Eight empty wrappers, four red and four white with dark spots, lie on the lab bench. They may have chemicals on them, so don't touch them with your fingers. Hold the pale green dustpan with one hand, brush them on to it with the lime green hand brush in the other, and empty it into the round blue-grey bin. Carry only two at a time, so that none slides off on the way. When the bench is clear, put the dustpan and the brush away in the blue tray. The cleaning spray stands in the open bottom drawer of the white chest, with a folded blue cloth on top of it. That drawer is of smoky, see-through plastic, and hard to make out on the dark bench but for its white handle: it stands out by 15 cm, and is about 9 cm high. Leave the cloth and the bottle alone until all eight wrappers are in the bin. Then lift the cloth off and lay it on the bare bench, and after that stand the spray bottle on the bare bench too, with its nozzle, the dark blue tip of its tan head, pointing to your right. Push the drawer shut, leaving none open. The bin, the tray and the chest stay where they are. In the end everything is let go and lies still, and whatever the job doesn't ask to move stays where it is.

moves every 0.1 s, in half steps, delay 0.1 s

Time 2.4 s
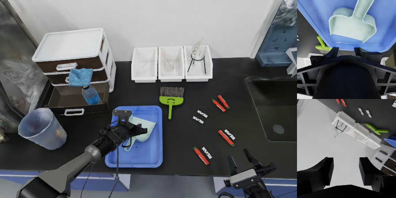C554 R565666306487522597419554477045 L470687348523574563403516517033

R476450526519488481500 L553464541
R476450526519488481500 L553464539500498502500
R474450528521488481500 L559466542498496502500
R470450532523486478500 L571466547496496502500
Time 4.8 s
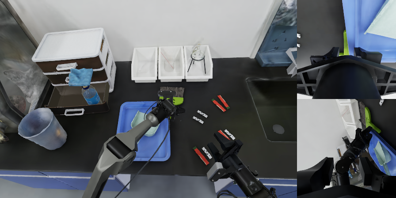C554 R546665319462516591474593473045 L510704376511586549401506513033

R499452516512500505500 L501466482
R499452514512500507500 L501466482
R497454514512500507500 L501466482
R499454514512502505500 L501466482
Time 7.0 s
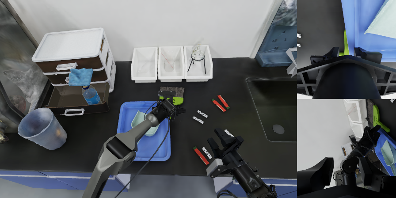C554 R545659321462510592472594478045 L511704376513586550401506514033

L476470466494496504500
L474470468494496504500
L478446471
L478396469504496498500
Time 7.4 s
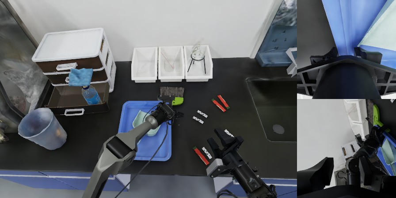C554 R545659321462510592472594478045 L509711374512587547401505515033

L469420462500494500500
L476422477504494498500
L481422487506496498500
L483424491506496498500
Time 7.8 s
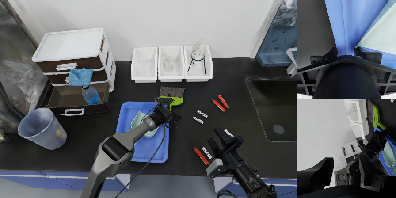C554 R545659321462510592472594478045 L506711369510589545401504514033

L482426493508496497500
L480428493508496497500
L482430495508496497500
L482432495506496498500
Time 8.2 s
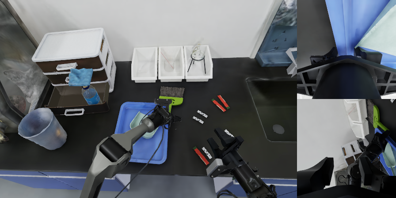C554 R545659321462510592472594478045 L505711368511589545401505515033

L482434497506496498500
L482434499506496500500
L484434501506494500500
L484436501504494500500
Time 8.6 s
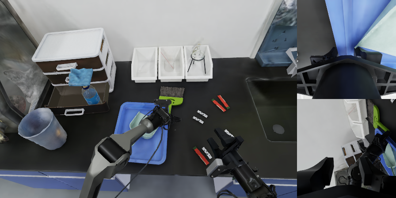C554 R545659321462510592472594478045 L504711367512588545401505515033

L484438503504494500500
L484440503504496500500
L500500500500500500500
hold
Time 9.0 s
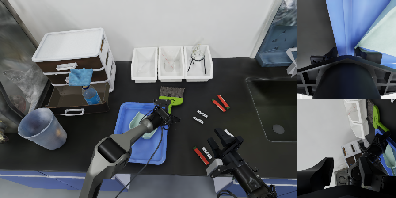C554 R545659321462510592472594478045 L504711367511588545401505515033

L498492500
L496490498
L494490496
L494490496
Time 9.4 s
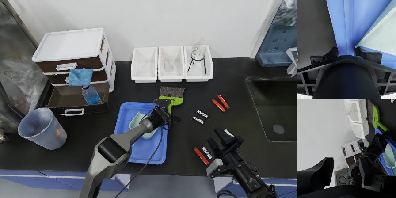C554 R545659321462510592472594478045 L504711368512588546401506516033

L494490496
L494490496
L494490496
L494490496
L494490496
L494490496
L494490496
L494490496
L494484496498498502500
L494480494498496504500
L494470494498492506500
L494458494499490508500
L492456497499490510500
L492450495501490508500
L494450496502494506500
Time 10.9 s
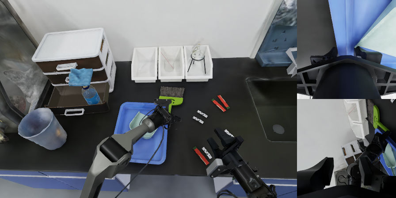C554 R545659321462510592472594478045 L504711367507589544401502511033

L496450498504496504500
L498450500
L498450500
L498448500
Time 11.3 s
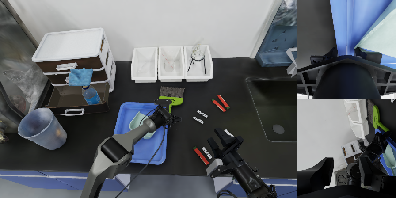C554 R545659321462510592472594478045 L503711367506590544401501510033

L498450500
L500452504
L502454506506500498500
L505462508506500496500
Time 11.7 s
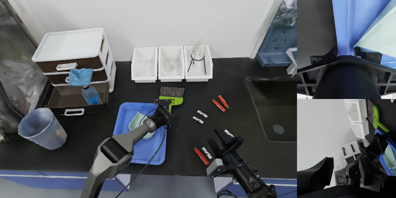C554 R545659321462510592472594478045 L502708366503590544400499509033

L504476506
L502492502
hold
hold
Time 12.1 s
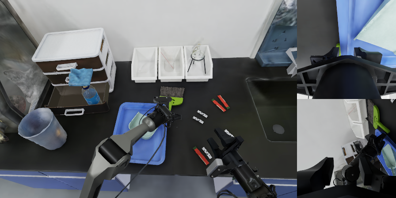C554 R545659321462510592472594478045 L503705367504589545400500509033

hold
L500500502500500500481
L500502502500500500481
L500502500500500500491
hold
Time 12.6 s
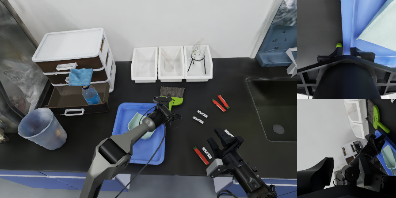C554 R545659321462510592472594478045 L503705367505589546400501509015

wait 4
L498502500
L496502498
L490502497500496500500
L484502493500494500500
L480502493500492500500
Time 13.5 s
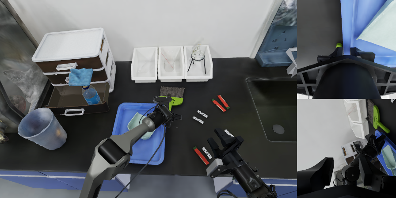C554 R545659321462510592472594478045 L502705367504589546400500509015

L479502491498490500500
L484500493498492500500
L482500495498492500500
L480500493498490500500
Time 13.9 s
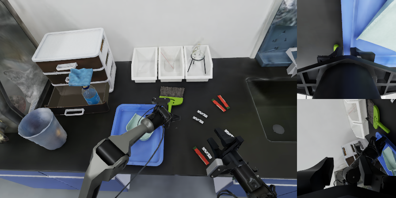C554 R545659321462510592472594478045 L501705365503589546400500507015

L482500495498490500500
L482500497500492498500
L484500499500492498500
L486500501500494500500
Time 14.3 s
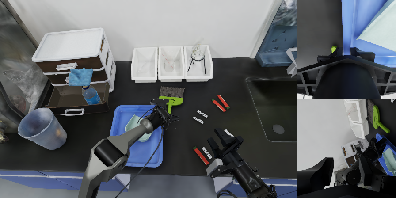C554 R545659321462510592472594478045 L499705364502589546400500504015

L490500501
L490500501
L490500501
L492500503
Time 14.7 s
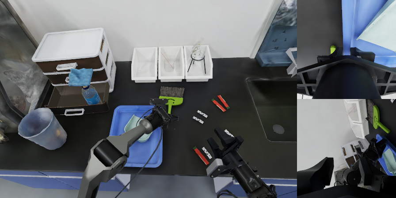C554 R545659321462510592472594478045 L499705364502589546400500504015

L492500503
L494500502
hold
hold
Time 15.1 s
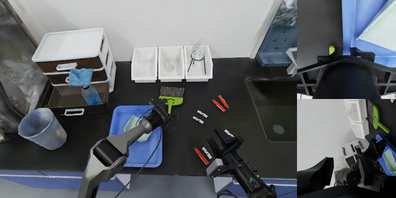C554 R545659321462510592472594478045 L498705365501589546400500502015

hold
hold
L498500498498500500517
L500500498498500500517
L500500498500500500509
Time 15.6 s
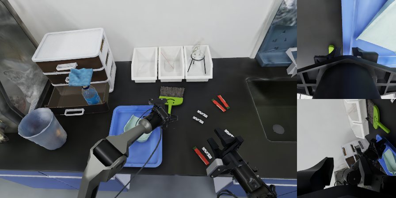C554 R545659321462510592472594478045 L497705365501589546400500502031

hold
L504500500
L504502500
L504492498
